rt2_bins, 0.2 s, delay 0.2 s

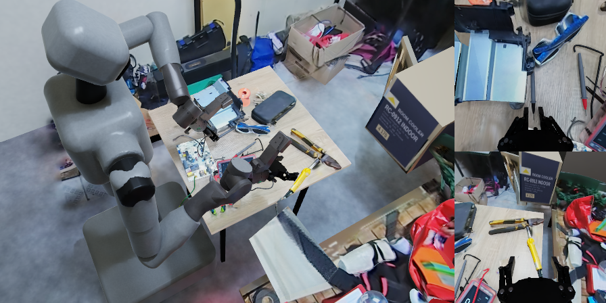R 475 -247 150, 82 8 -57, 12 -99 4, 70. L 358 54 28, 44 7 -90, 16 -99 0, 18. Camera -4 -684 1177, 27 48 -84, 88 -48 1

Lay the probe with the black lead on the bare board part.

0 128 128 128 128 128 128 0 129 128 125 128 128 128 194
